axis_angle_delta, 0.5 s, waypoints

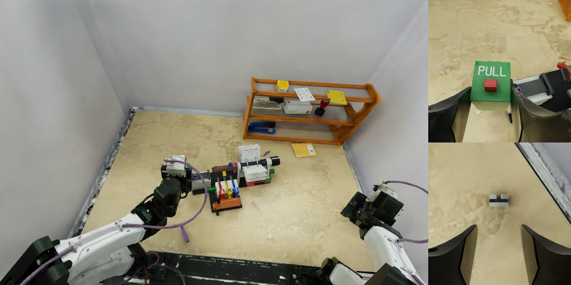R 223 -458 58, 57 -42 -71, -59 -81 0, 55. L 294 195 141, 97 -2 -25, -2 -100 0, 48. Camera -83 53 819, 62 4 -79, 8 -100 2

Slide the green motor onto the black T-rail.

right position: 0.0 0.0 0.0; rotation: 0.95 -0.32 0.02 0.1
left position: 0.4 -0.5 -0.4; rotation: -0.19 -0.34 0.92 1.3; gripper: 3.3
